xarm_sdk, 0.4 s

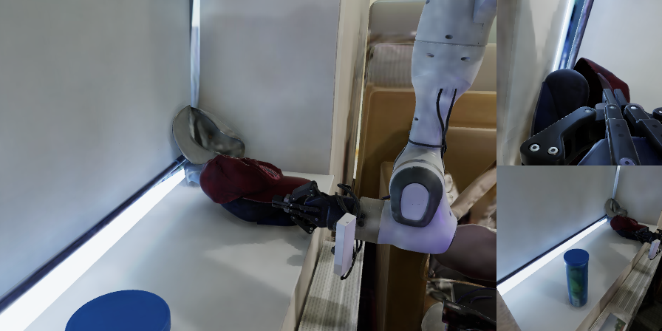R 542 -297 75, 100 -4 4, -3 26 97, 4. Camera 313 509 420, 33 -89 -30, -94 -35 0
arm.set_servo_cartesian([541.9, -296.8, 74.7, 87.8, 15.0, 87.3])
arm.set_gripper_position(37)

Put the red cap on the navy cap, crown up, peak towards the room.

arm.set_servo_cartesian([541.2, -294.8, 71.5, 87.1, 15.2, 87.8])
arm.set_gripper_position(2)
